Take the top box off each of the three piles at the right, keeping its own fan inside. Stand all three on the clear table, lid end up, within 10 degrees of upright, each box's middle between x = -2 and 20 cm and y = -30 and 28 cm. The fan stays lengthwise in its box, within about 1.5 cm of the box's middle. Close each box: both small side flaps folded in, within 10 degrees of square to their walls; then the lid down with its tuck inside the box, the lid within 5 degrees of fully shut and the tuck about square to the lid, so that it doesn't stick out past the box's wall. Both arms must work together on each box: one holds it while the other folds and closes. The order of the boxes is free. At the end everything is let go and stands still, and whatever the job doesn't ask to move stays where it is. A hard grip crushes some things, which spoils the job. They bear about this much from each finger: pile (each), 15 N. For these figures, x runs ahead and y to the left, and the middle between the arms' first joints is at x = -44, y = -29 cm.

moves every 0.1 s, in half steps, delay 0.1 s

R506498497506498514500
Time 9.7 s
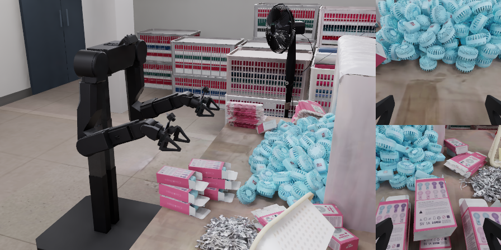C520 R500662633588534466464499407099e388675663 L540661744588535469466502406099e434675793

R513494498513492530500
R525468494512492525500
R528458485509492522500
R524470493512492525500
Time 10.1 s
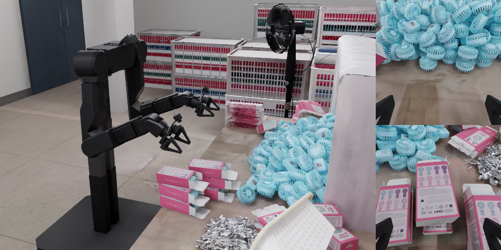C520 R501664634578557474467502406099e395674658 L540661744588535469466502406099e434675793

R522474486509492528500
R528480488513492530500
R531484485512492531500
R534490488513492530500e547418351
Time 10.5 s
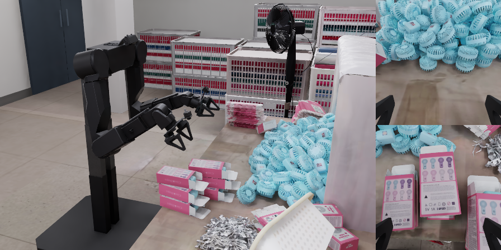C520 R503660632564576485471505404099e408669646 L540661744588535469466502406099e434675793

R534496485512492531500e528358279
R519506460494488541500
R529504470502490538500
R544516495513490535500e571388432
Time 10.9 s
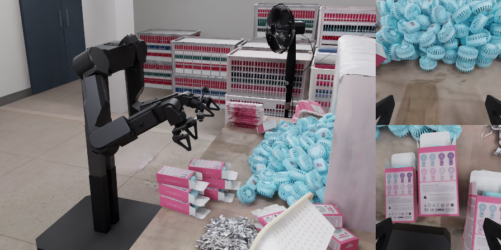C520 R509659630545589499475511404099e417646616 L540661744588535469466502406099e434675793

R542522474506492537500
R546516453506498537500
R552512458512498537500
R550500457506498534500
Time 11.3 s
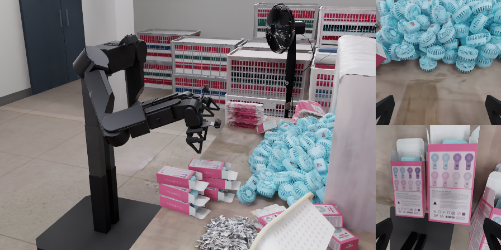C520 R518662630521597513479518404099e432627608 L540661744588535469466502406099e434675793

R546496455506500531500
R532514475502500518500
R517534488497502506500e528470508
R501546501e511484503
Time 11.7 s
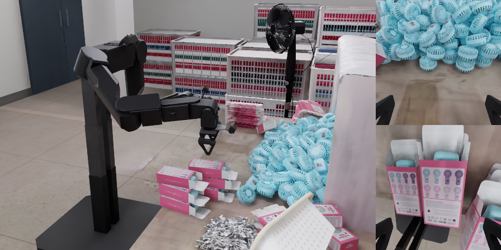C520 R525662625506598519477520405099e444611607 L540661744588535469466502406099e434675793

R496524493496498504500
R508502491
R508502497
R504510499e510474498
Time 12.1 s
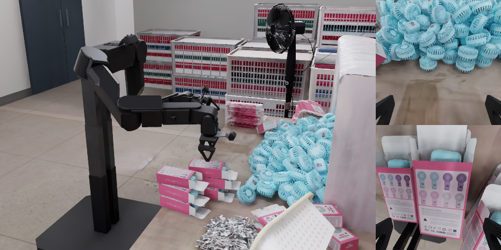C520 R525668625504598517477518404099e446610608 L540661744588535469466502406099e434675793

R503514503e511470500
R501508490493498502500
R504506490
R503508494
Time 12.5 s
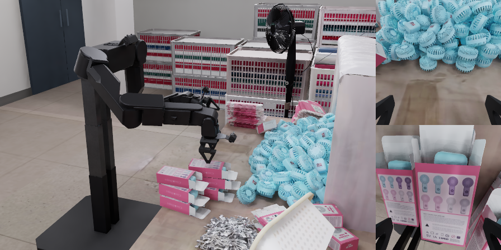C520 R525671627504598518478518404099e448608608 L540661744588535469466502406099e434675793

R501506496
R499504496e504484499
R500502497e504484499
R503494491
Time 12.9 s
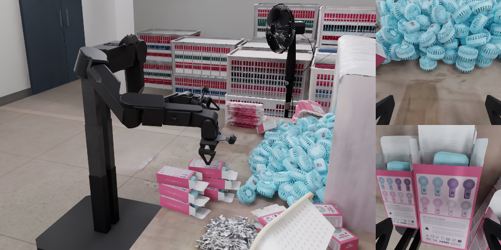C520 R525673628504598519478519404099e448607608 L540661744588535469466502406099e434675793

R507490493
R506492494
R503494494
R501496496
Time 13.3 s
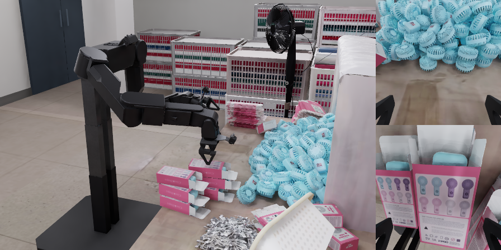C520 R526672627504598518478519404099e448606608 L540661744588535469466502406099e434675793

hold
hold
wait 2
R501516499
R504534499499502501500
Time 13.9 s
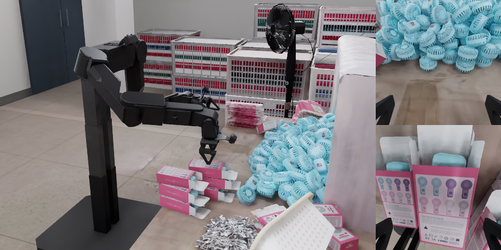C520 R526672627504598518478518404099e448606608 L540661744588535469466502406099e434675793

R500550506
R499558518
R495550526
R493544521e514508514
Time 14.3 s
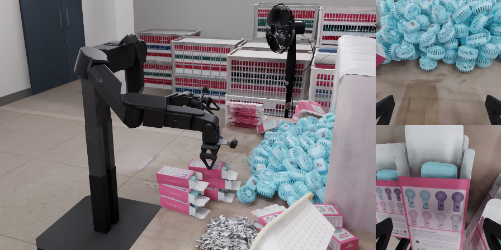C520 R527677625505598517476517404099e449608610 L540661744588535469466502406099e434675793

R497538514e511504511
R496534513
R503518514
R502518521
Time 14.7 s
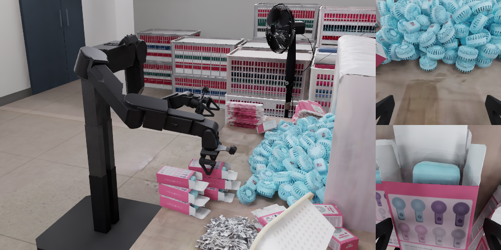C520 R526683625504599516476517404099e451609611 L540661744588535469466502406099e434675793

R502522521
R499526524
R496530524
R495530523
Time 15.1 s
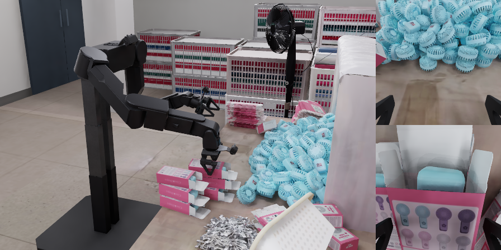C520 R528684626505599516476517404099e452609612 L540661744588535469466502406099e434675793

R495526520
R495520517e509500508
R493516516501498501495e509498506
R495506511500496503495
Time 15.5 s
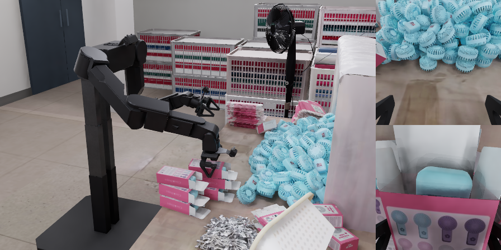C520 R527688627504599516476517404098e453610613 L540661744588535469466502406099e434675793

R504494513501498501494
R506496514501498499494
R502500513503498500494
R500502514503498500494
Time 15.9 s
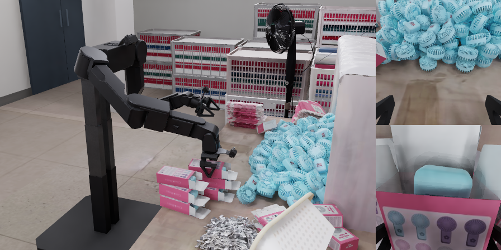C520 R527688627504599516476516404090e453609613 L540661744588535469466502406099e434675793

R502502516503498500494
R499502510501498501494
R500502508501498501494
R500502508500498500494
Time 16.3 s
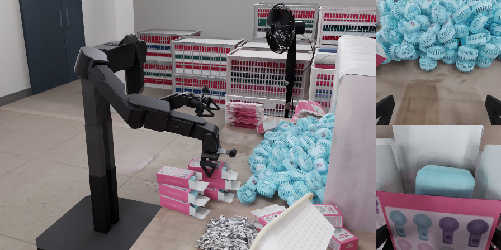C520 R527688628504599516477517404081e453609613 L540661744588535469466502406099e434675793

R500502506500500500495
R499502504
R499502504
R500502506
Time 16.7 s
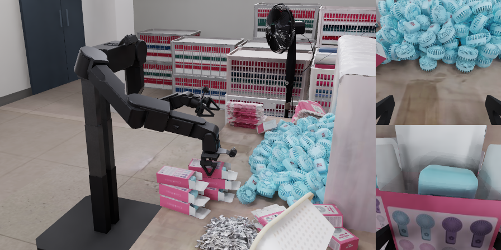C520 R527688628504599516477517404078e453609613 L540661744588535469466502406099e434675793

R501500504
R501500504
R501500504
hold
hold
R501500504
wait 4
R497500494
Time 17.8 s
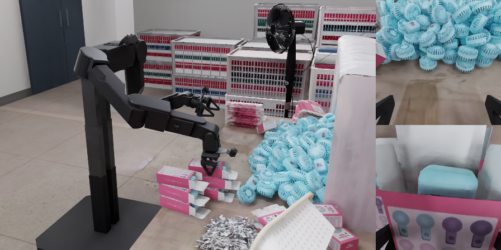C520 R527688629504599517477517404078e453609613 L540661744588535469466502406099e434675793

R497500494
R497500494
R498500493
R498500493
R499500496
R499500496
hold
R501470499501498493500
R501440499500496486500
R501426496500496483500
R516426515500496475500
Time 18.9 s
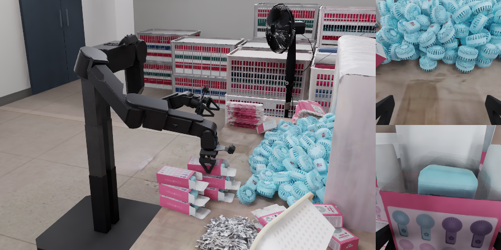C520 R525684630507598517480518404078e451608611 L540661744588535469466502406099e434675793

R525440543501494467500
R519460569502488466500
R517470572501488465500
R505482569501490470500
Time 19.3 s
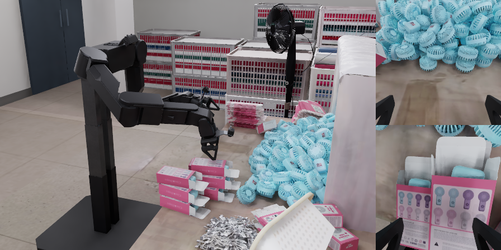C520 R531672638529594517488522403075e446606607 L540661744588535469466502406099e434675793

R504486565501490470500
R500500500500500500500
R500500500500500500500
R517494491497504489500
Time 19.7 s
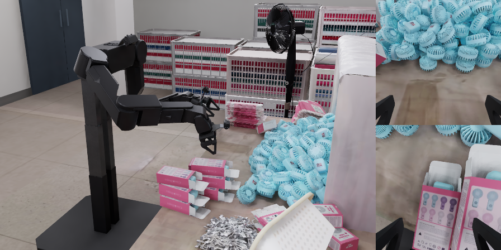C520 R532671646539590519495523403075e445609607 L540661744588535469466502406099e434675793

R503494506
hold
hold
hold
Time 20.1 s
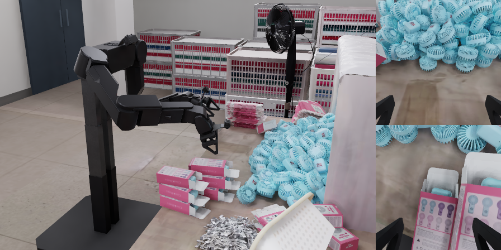C520 R533670646542589519495523403075e445609607 L540661744588535469466502406099e434675793

R495486473499504516508
R488474452500506531508
R500456428499510533514
R502456421498512531510
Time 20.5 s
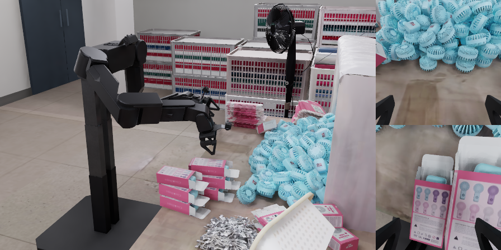C520 R529668642527594519491522403083e446605607 L540661744588535469466502406099e434675793

R495470422498512534514
R493476435498510534510
R505480457497508520506
R512506484499504504500
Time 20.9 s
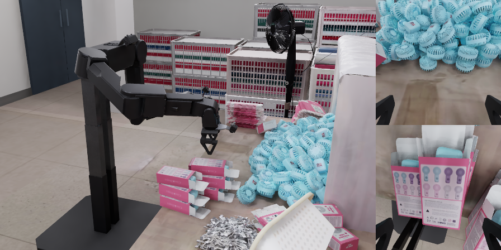C520 R527662629505598517481517403098e449597607 L540661744588535469466502406099e434675793

R506530500
R500538506e514500511
R494536506e513496510
R497526497
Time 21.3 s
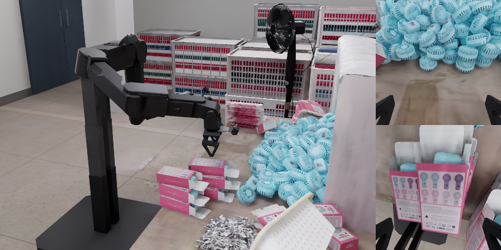C520 R528666629504598517480518404098e451596609 L540661744588535469466502406099e434675793

R507514498
R506514503
R503518503
R500522503
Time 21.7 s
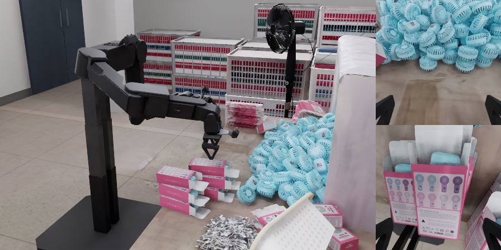C520 R528668629505599516481517403098e452597609 L540661744588535469466502406099e434675793

R497528503e511500508
R497526503e511496508
R499512496
R506496497
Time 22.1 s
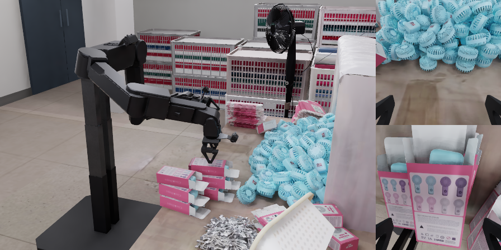C520 R527672630503599517481517403098e453597610 L540661744588535469466502406099e434675793

R506494497
R506494497
R506496497
R506496497
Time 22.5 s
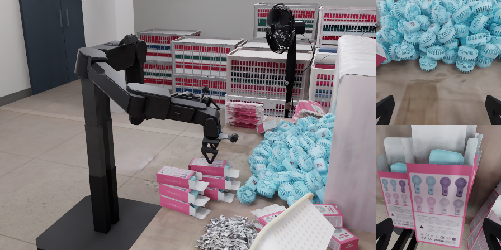C520 R528672629503599517480517403098e453597610 L540661744588535469466502406099e434675793

hold
hold
hold
hold
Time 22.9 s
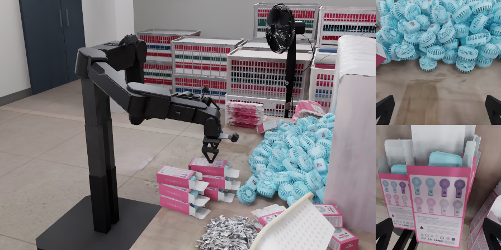C520 R528672629504599517480517404098e454597611 L540661744588535469466502406099e434675793

hold
R504516507
R507530515
R502548518
R492560514
R486552503
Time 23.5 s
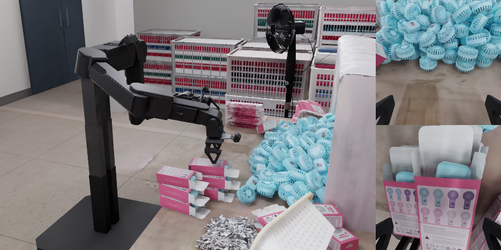C520 R531675632506598517481517403098e456598613 L540661744588535469466502406099e434675793

R487544499
R494536500
R490542504
R487536504
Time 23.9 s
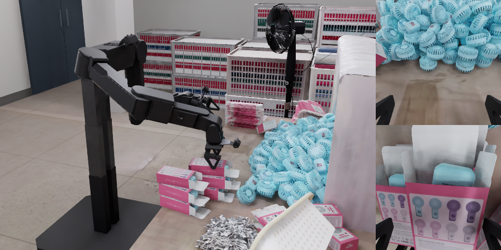C520 R531681632505598517480518404098e457602615 L540661744588535469466502406099e434675793

R487530502
R492528500
R490534502
R489536503
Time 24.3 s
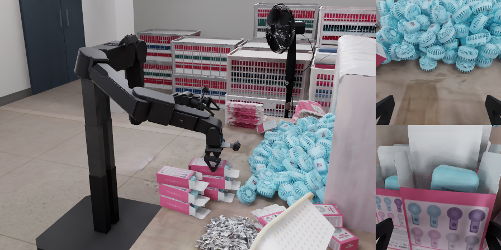C520 R531683632505598517480518404098e458603616 L540661744588535469466502406099e434675793

R487530502
R487524499
R489520497
R489518497500498503495
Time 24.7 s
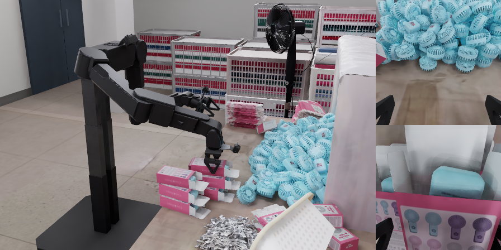C520 R531685633505598517480518404098e458604616 L540661744588535469466502406099e434675793

R489514497500498503495
R487514499500500503494
R489516500500500503494
R489514500500500503494
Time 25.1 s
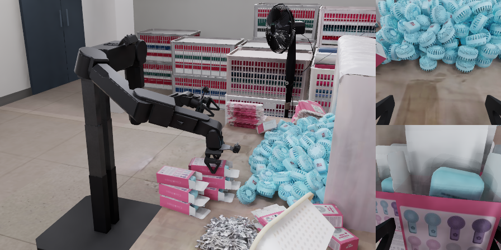C520 R531685633505598518481518404092e458604616 L540661744588535469466502406099e434675793

R487514499500500503494
R489514500500500503494
R490514499500500503494
R494508500499500501494
